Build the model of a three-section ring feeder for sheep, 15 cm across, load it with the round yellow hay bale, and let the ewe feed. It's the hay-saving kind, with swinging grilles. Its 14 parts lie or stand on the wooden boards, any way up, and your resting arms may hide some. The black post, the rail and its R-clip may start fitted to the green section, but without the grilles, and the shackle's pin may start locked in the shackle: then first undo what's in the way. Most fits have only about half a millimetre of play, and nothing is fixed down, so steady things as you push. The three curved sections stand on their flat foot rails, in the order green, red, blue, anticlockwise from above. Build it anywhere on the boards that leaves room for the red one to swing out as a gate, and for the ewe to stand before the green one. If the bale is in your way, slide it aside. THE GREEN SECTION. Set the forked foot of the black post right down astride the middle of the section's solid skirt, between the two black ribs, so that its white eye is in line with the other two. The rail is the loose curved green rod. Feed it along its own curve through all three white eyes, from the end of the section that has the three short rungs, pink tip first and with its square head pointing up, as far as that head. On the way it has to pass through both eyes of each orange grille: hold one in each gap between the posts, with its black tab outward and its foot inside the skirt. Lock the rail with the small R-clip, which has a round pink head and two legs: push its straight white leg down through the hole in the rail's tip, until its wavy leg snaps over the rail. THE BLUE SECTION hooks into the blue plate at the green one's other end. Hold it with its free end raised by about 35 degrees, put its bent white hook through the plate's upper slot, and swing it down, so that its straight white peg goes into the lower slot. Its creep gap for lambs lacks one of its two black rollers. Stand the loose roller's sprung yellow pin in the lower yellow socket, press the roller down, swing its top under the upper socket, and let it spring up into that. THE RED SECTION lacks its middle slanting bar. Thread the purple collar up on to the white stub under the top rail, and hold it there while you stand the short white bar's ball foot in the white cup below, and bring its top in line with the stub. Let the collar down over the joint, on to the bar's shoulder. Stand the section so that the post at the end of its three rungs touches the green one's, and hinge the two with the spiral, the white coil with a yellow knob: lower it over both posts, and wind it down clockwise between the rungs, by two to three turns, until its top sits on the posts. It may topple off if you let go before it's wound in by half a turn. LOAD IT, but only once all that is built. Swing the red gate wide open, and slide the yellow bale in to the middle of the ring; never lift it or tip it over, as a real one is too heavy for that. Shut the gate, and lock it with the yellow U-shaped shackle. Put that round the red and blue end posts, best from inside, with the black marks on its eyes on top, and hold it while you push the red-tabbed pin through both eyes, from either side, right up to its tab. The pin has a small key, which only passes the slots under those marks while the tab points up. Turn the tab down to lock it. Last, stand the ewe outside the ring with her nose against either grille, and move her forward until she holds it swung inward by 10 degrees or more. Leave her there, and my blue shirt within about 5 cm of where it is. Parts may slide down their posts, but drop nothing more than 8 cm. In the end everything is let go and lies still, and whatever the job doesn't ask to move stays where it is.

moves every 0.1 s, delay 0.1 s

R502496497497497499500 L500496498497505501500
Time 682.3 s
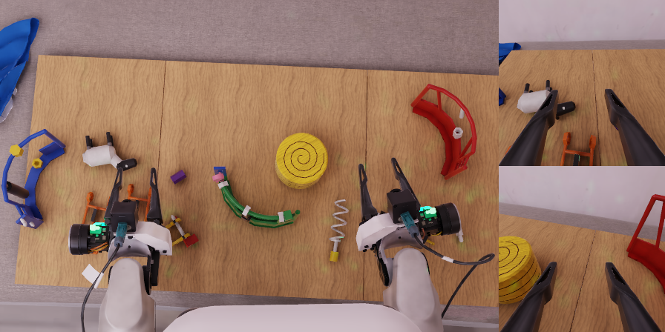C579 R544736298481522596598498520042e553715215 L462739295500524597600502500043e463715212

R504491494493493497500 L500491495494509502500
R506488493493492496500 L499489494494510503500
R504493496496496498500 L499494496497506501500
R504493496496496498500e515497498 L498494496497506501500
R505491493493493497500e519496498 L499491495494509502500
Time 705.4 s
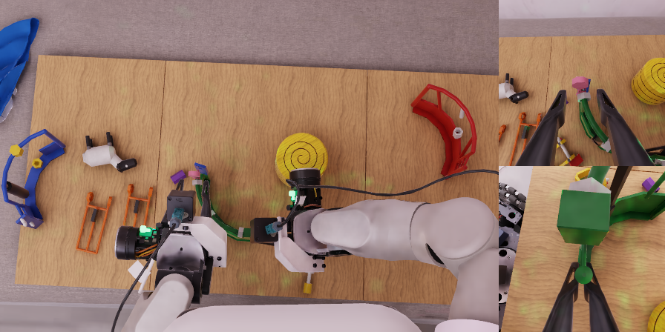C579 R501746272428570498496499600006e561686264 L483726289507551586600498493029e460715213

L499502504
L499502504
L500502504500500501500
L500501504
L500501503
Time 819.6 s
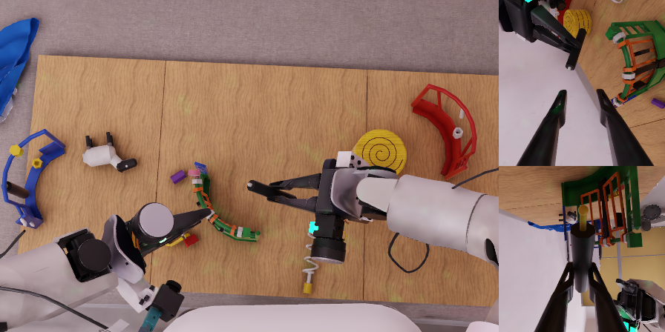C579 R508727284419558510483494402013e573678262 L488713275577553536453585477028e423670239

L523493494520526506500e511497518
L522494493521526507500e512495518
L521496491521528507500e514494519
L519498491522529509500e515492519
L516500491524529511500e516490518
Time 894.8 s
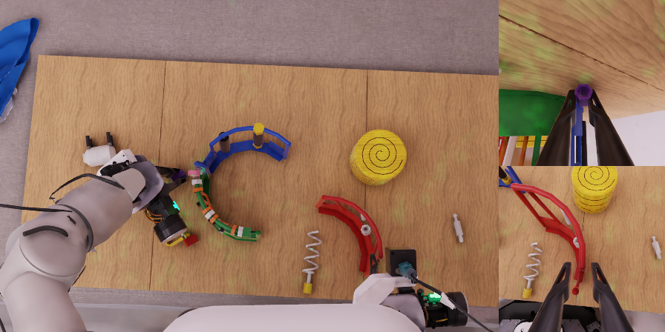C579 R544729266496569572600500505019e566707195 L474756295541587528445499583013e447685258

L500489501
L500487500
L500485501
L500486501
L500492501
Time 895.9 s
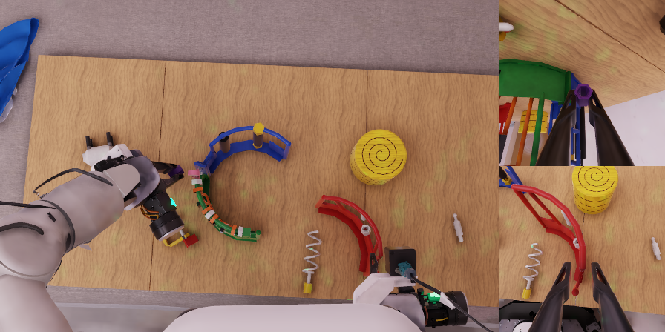C579 R544729267496568573600499507019e567707196 L474749295541587528445499583013e443679258

R490480522518488492500e508504515
R486474525522484490500e511504519
R481467526527481488500e513504523
R476462524531478485500e515502527
R470460519534475484500e516500530
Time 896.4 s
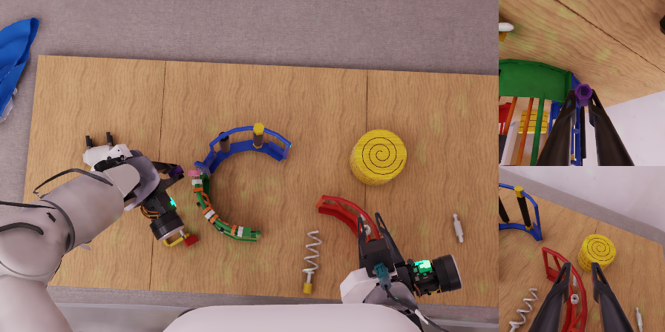C579 R536715278482536592593475528019e572709206 L474749295541587528445499583013e443679258

R466459511536471482500e517497533
R463462502536469480500e518493534
R462469494535468478500e518489535
R464479486534466475500e518485535
R469490480532465472500e517481533
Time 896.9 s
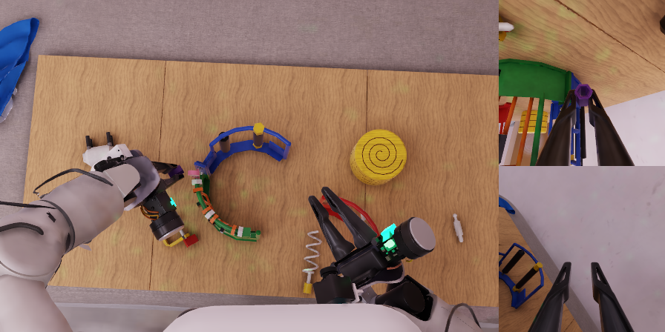C579 R516695278430489571548420536019e581704224 L474749295541587528445499583013e443679258

R477502478529466470500e517477530
R488513479526468468500e516474527
R500523483522470466500e515472523
R511528488517474465500e514471519
R522530494513479464500e513470514
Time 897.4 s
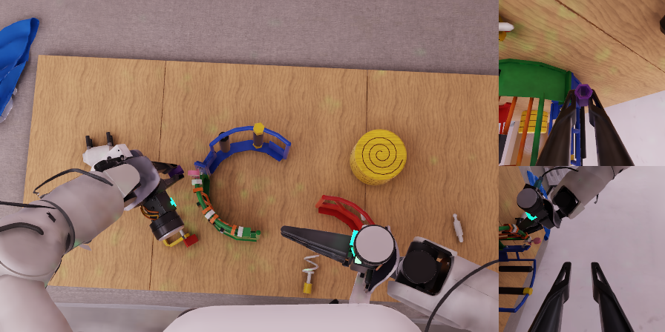C579 R510701268404515523486401506019e588693237 L474749295541587528445499583013e443679258

R531529500510483465500e511471510
R538525505507487466500e510472506
R541519507505492469500e509474502
R542514508503496472500e508477499
R540510508501498475500e506481498
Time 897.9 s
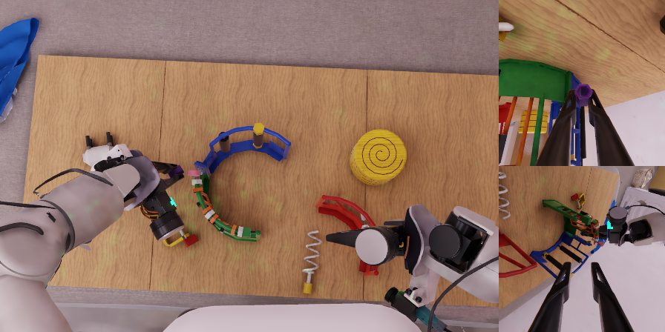C579 R528714268426567504434427482019e594679241 L474749295541587528445499583013e443679258

R535505508500500480500e505484497
R529502506500502484500e504488496
R522501504500502488500e503491497
R513501502500501494500e502495498
R506500502e501498499
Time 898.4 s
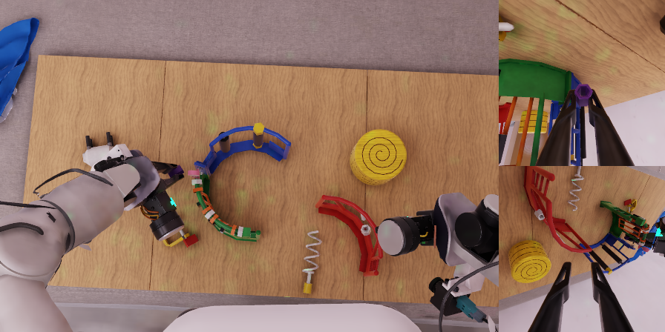C579 R542716271449586505415450482019e596672239 L474749295541587528445499583013e443679258

R502500501
hold
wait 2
R502503502500501499500e499501501
R507512505499502497500e498503503
R513524509498502494500e497505506
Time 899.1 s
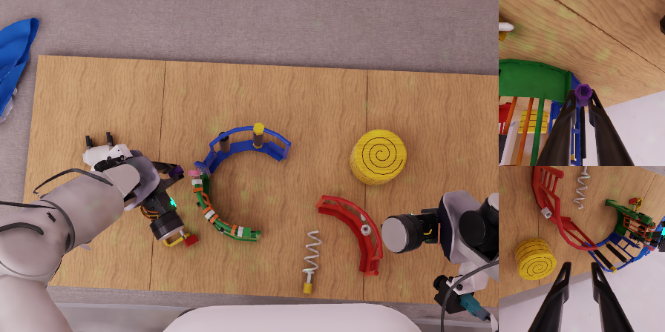C579 R544717272451587505414452483019e596672239 L474749295541587528445499583013e443679258

R520534510498502491500e495507508
R527541509498502487500e494508509
R534545506498501484500e493509509
R538545503498498483500e493509510
R541542500497496482500e492508510
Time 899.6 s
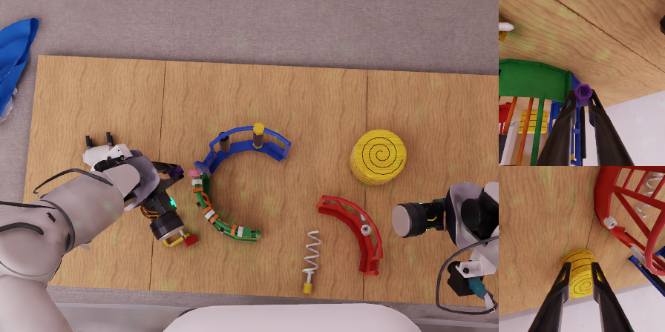C579 R558736276471596504405472486019e593676243 L474749295541587528445499583013e443679258

R541536498497495482500e492508509
R537528497498495483500e494506507
R529519496498495487500e495505505
R518510498499497492500e497503503
R507504499499499497500e499501502
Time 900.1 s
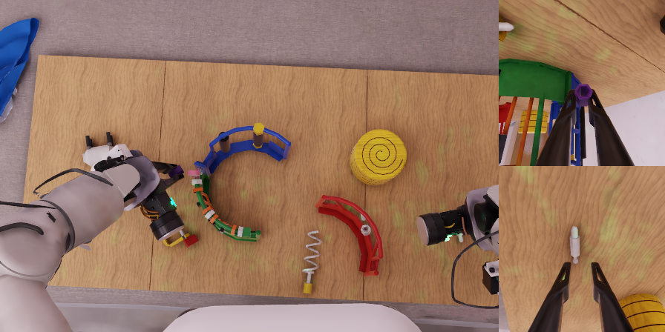C579 R576751275499600499402498479019e590679247 L474749295541587528445499583013e443679258

hold
hold
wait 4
R499506500
R499511501
R499513499
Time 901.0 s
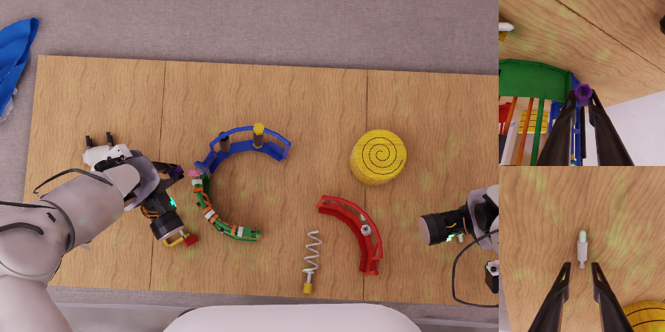C579 R577753276500600499402500478019e589680248 L474749295541587528445499583013e443679258

R500508499
R500507499
R500508500
R499505499500500500481
R500502499500500500481
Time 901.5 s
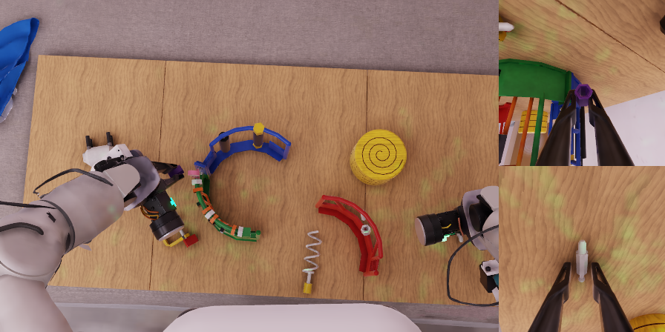C579 R577757276500600499402500478013e587683249 L474749295541587528445499583013e443679258

R500501499500500500493
R500501499500500500493
R500501499500500500493
R500495499
R500489499
R500489500
R500489500
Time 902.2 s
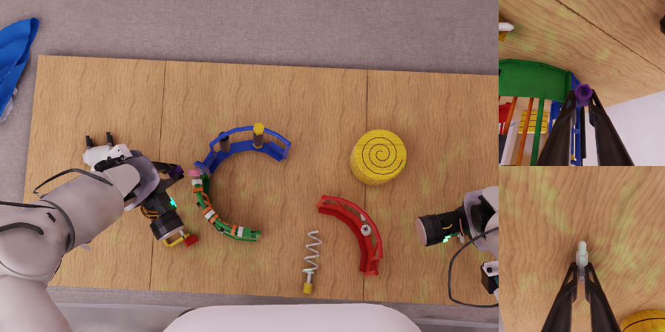C579 R577755276500600499402500479008e588681248 L474749295541587528445499583013e443679258

R500486500
R500485501
R500487501
R500493501
R500497501
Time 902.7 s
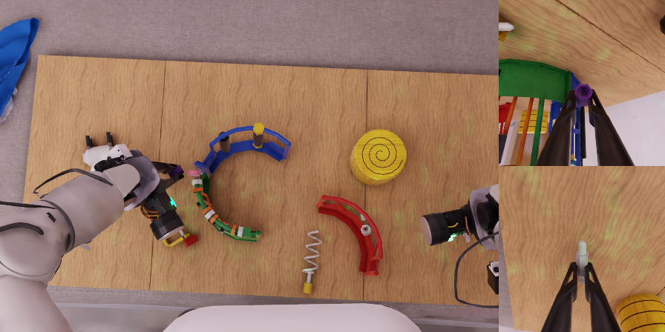C579 R577749275500600499402500479008e591678247 L474749295541587528445499583013e442679258

hold
hold
L500495501e497497499
L500480503499498499490e491489498
L500462505499497499490e483480495
L500448504e479475491
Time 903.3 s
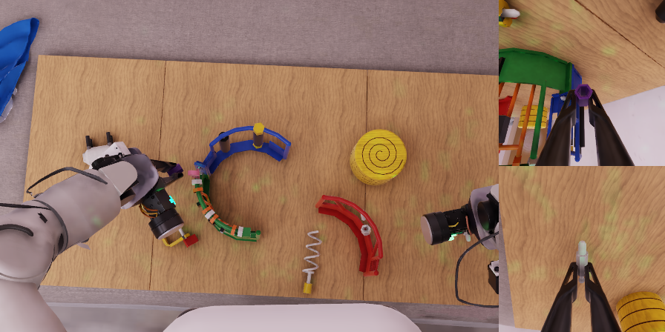C579 R577749276500600499402500478008e591677247 L474743295541587527443501582013e440677257

L501444501501501500490e479475488
L500449499503502500490e483479488
L500466499503502500490e489486491
L500486500e496494496
L500497500
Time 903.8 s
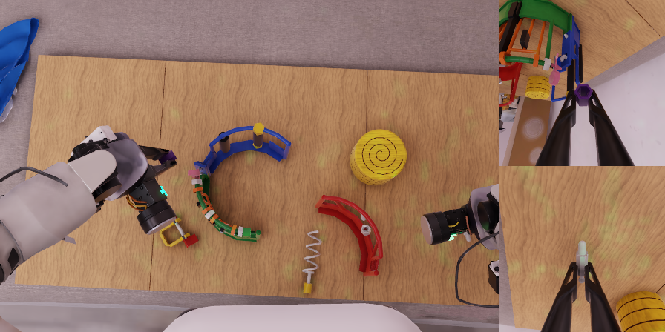C579 R577748276500600499402500478008e591677246 L474722295541587529444499583013e432667252

hold
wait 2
L501499500499500500490e500500500
L506500498498499497490e501501501
L512501496497499493490e502503502
L518502493495499490490e503505503
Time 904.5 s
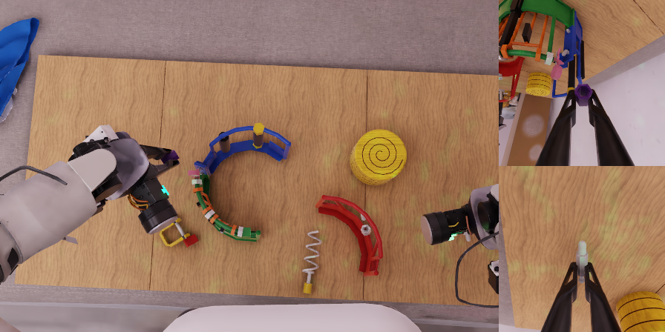C579 R577748276500600499402500478008e591677246 L476721295544586528444502583013e432667252

L524501492493499488490e505507504
L529500490492498485490e506509505
L533499489490497482490e506511504
L536497488488496480490e507513504
L538494488486494478490e508514504
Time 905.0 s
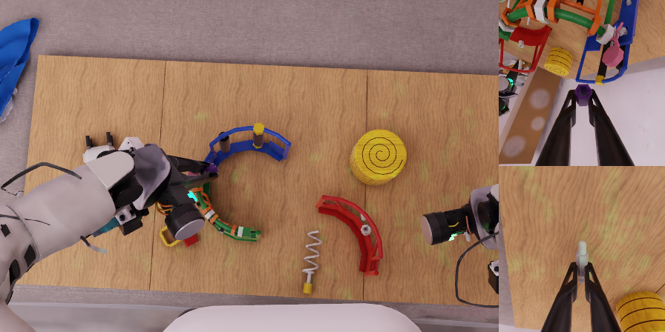C579 R577748276500600499402500478008e591677246 L490721290565574519444529578013e435671254

L539492487485493476490e509516504
L539490488483491475490e510517503
L538488489481490474490e511519502
L535486492479488474490e511520501
L533485495477487475490e512521499
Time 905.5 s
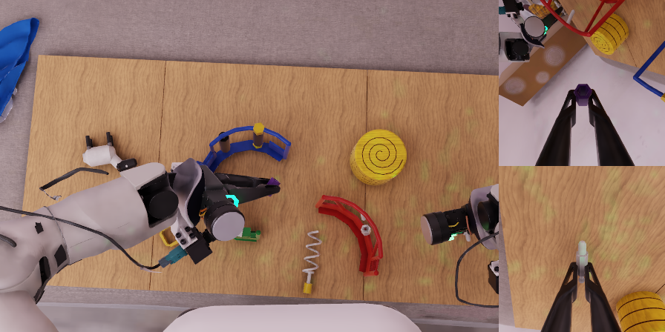C579 R577748276500600499402500478008e591677246 L510715285589542514457573553013e440680256

L530485497475486475490e513522498
L526486500473484475490e513522496
L522489502471483477490e513522495
L519492504469483478490e514522493
L515496505467483479490e514522491
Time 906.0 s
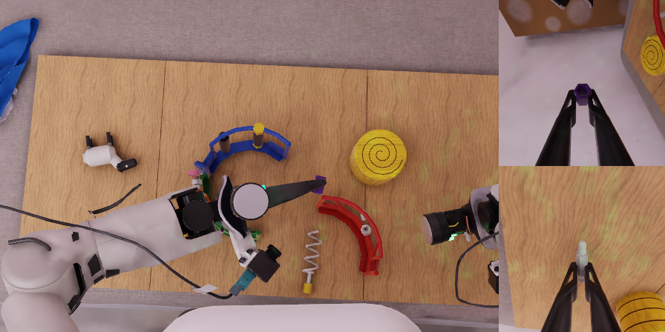C579 R577748276500600499402500478008e591677246 L524708285595510530489599501013e446691254

L512501506466482481490e514521490
L510506505465483483490e514520489
L509510503464485484490e514519487
L507513501463486486490e514518486
L507516498463488487490e514517485
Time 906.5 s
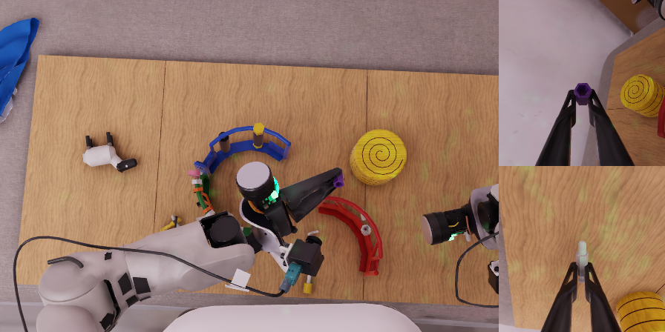C579 R577748276500600499402500478008e591677246 L529711288584508554528578444013e454701249

L507517494464490488490e513515485
L507518491465491490490e513514485
L508517489466493490490e513512485
L508516486468494490490e512511485
L508515485470495491490e511509485
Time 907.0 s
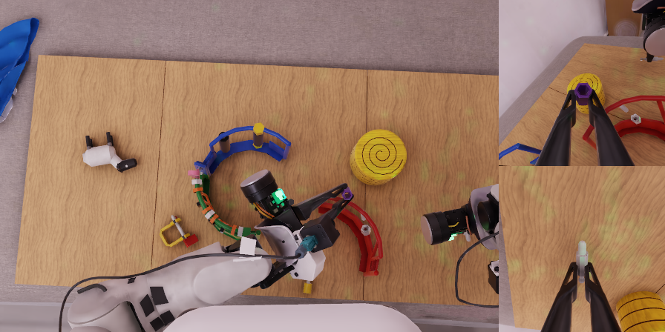C579 R577748276500600499402500478008e591677246 L533720284578529556551523417013e460708241

L508512485473497492490e510508487
L507509486476498493490e509506488
L507507486479499493490e508505489
L507505488482499494490e507504491
L505504490486499495490e506503493
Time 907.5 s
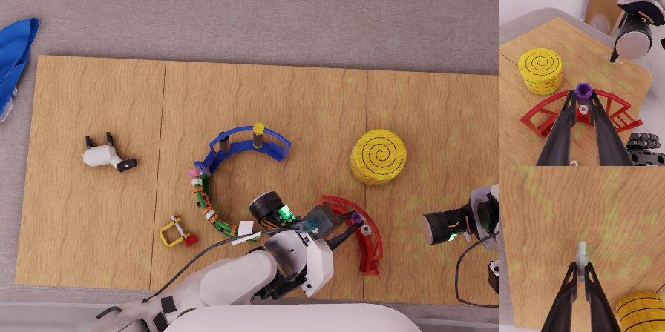C579 R577748276500600499402500478008e591677246 L537725276580541543555479419013e465712235

L503503493490499496490e504502494
L502502496494500498490e503501496
Le502500499
hold
hold
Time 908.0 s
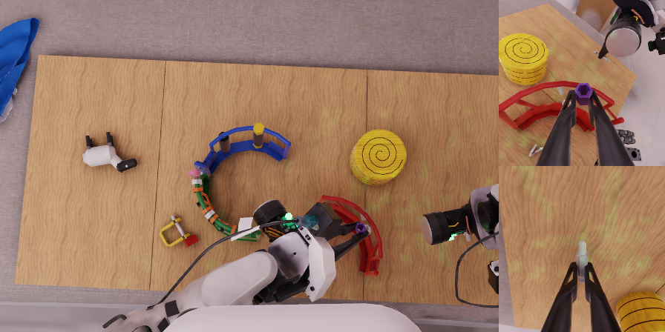C579 R577748276500600499402500478008e591677246 L538726274582542538554466422013e466713233

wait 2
L500505500
L500511501
L500514500
L501513499
L501511499
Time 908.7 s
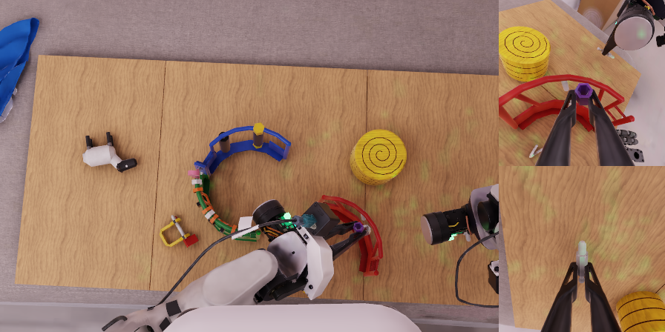C579 R577748276500600499402500478008e591677246 L538730274582542539554466423013e467713233

L501510499
L500508499
L500507499e498498505
L500507499e498498506
L500507501
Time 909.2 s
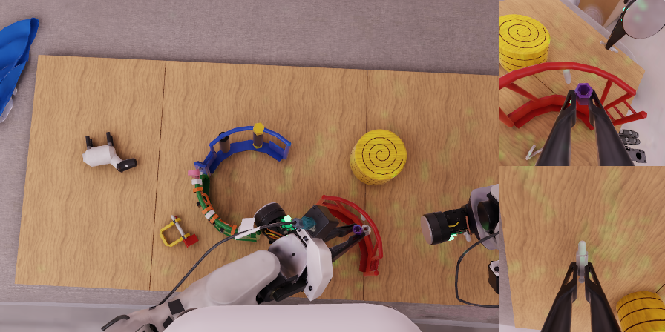C579 R577748276500600499402500478008e591677246 L538735274582542538554466423013e467713233

L500506500
L501505500
L501505500
L500504499
L500503499
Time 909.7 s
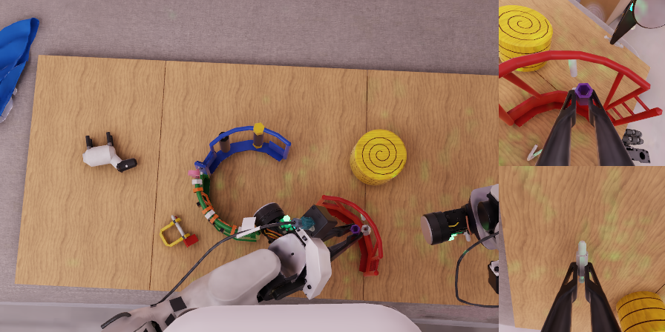C579 R577748276500600499402500478008e591677246 L538738274582542539554466423013e467712234

L500504500
L501504500
L501503499
L501503499e498498505
L500503500e498498506
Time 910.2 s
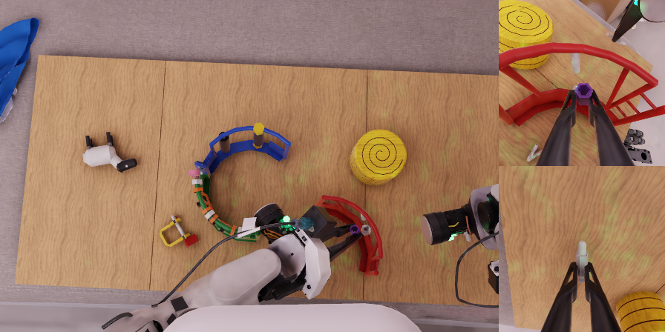C579 R577748276500600499402500478008e591677246 L538739274582542539554466423013e468712234

L499503501
L500503500
L500503500
L501503500
L501503500
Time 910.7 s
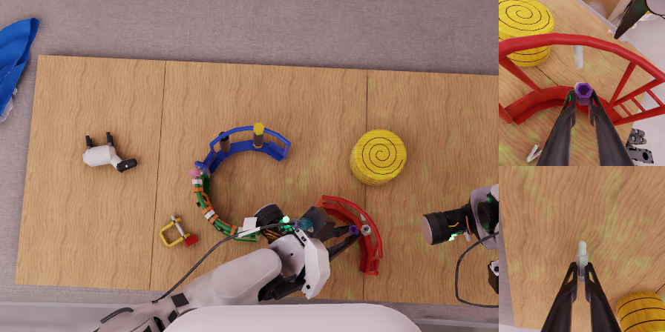C579 R577748276500600499402500478008e591677246 L538741274582542539554466423013e467712235

L501502499
hold
hold
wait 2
R499501499500501501493e500500499
R497502497498504502493e500502499
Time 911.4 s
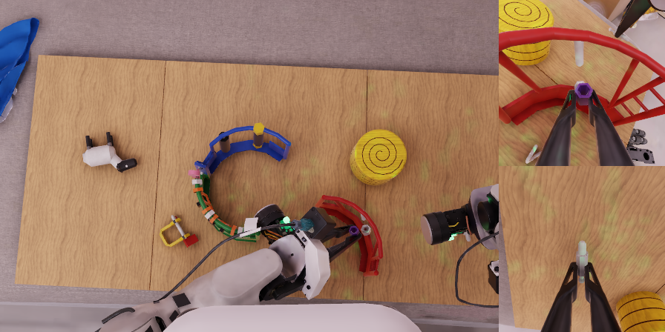C579 R577748276500600499402500479008e591677246 L538742274582542538554466423013e468712235

R495503494495509504493e499504499
R492504492493513506493e499506499
R489505490491516508493e498507499
R485506488489519510493e498509499
R482505488487521512493e497510498
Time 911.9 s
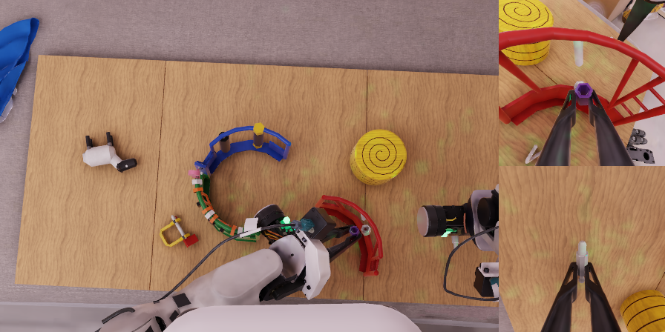C579 R573750272488599489401488501008e590680246 L538742274582542538554466423013e468712235

R480503488485523514493e497511497
R478501489484525515493e497512496
R475499490483527517493e497512495
R474497492483527518493e497512495
R476494496483527519493e497513494
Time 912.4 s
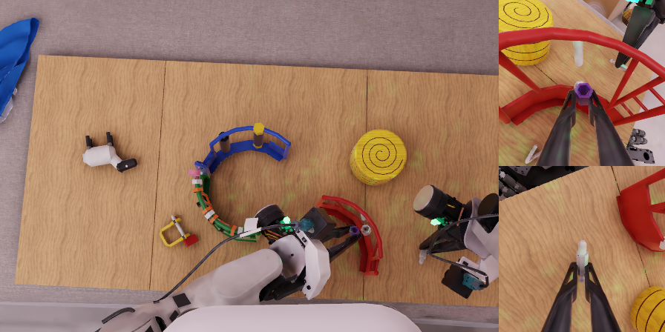C579 R559749266448582475423468555008e589686244 L538742274582542538554466423013e468712235

R478492499483527521493e497513493
R480490503484527521493e497512492
R484489506485526521493e497511492
R488488508487524520493e497510492
R493489509488523519493e498509492
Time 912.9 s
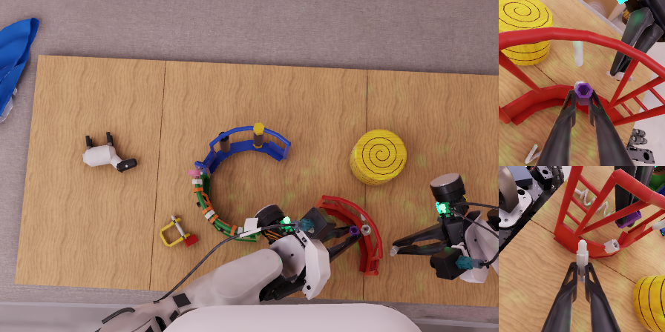C579 R550744268416552488467467588008e588691241 L538742274582542538554466423013e468712235

R497489510490521517493e498508492
R500491509492518515493e498507493
R501493508494514513493e498506495
R502496506495510509493e498505496
R502498503497506505493e499503497
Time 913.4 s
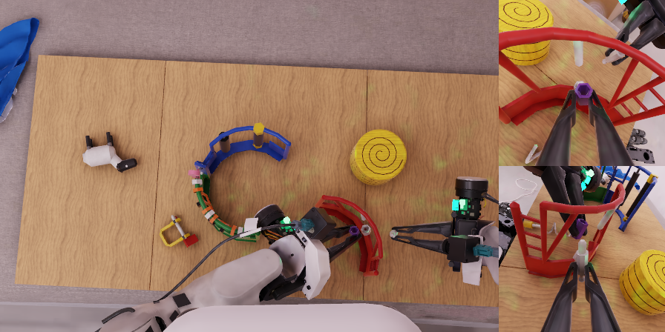C579 R549738273404527511505478597008e587695237 L538742274582542538554466423013e468712235

R501500501499503502493e500501498
hold
hold
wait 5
L501500502
L502500503
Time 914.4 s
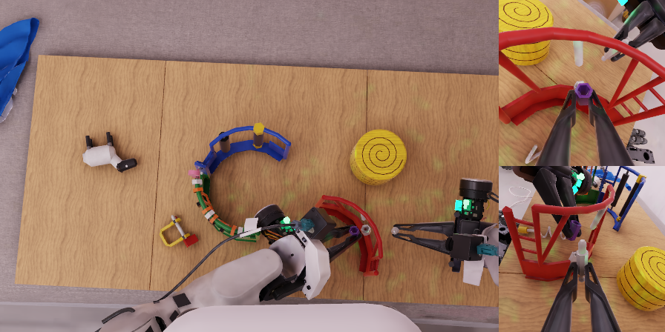C579 R550738274404524514509479597008e587695237 L538742274582542538554466423013e468712235

L503499504
L503499504
L502499504499500500490
L502499504
L502499503
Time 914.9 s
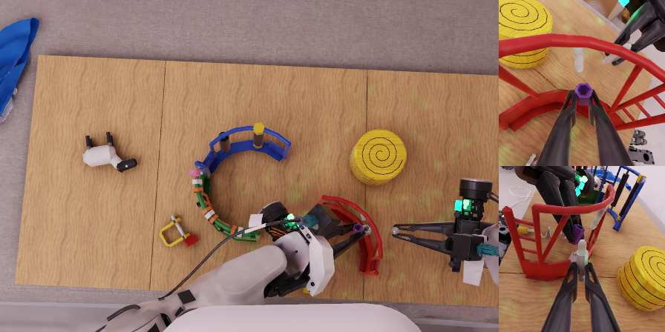C579 R550738274404524514509479597008e587695237 L540742275582543538553466423013e470711236

L502499503
L502499504
L502499504e500496508
L502499504e500496508
L501500504500500500490
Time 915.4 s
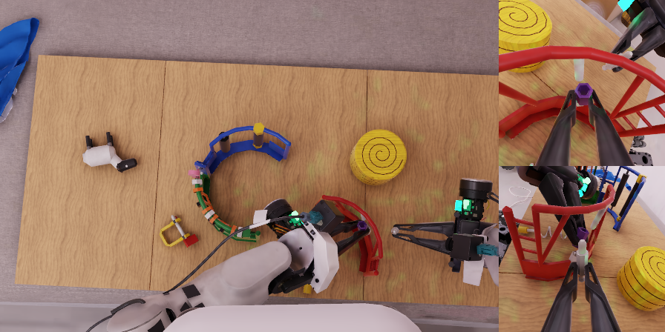C579 R550738274404524514509479597008e587695237 L541742276582543538553465423013e471710238

L502499503
L502499503
L501499504
L501499503
L500498502
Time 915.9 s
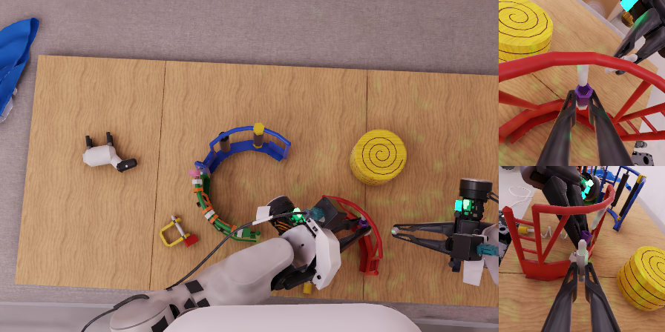C579 R550738274404524514509479597008e587695237 L542742277582543537553465423013e472710239

L500498502
L499499502
L499500502
hold
hold
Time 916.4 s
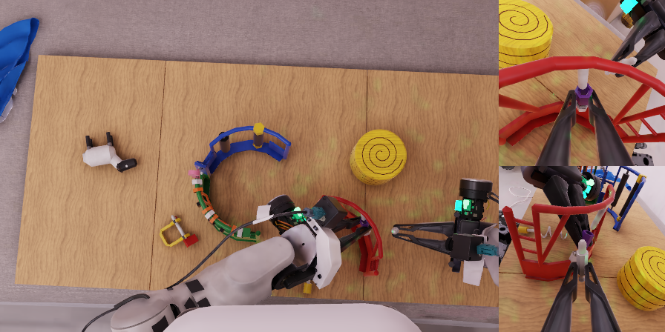C579 R550738274404524514509479597008e587695237 L542742277582543537553465423013e472710239

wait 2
L499498501
L499496501499500501490
L499494502
L499493502
L498492502
L498491503
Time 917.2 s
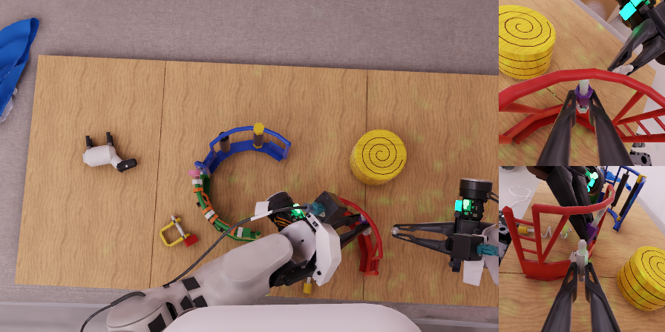C579 R550738274404524514509479597008e587695237 L541740278582544537554464423013e471709240

L498490503
L498490503
L499495502e495497506
Le497497505
hold
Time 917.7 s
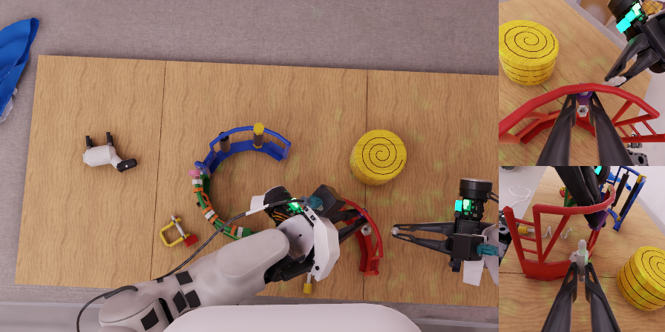C579 R550738274404524514509479597008e587695237 L540736279582543537554464424013e469709242

hold
hold
R496501500
R492502500
R490501501
R492500501500499500493
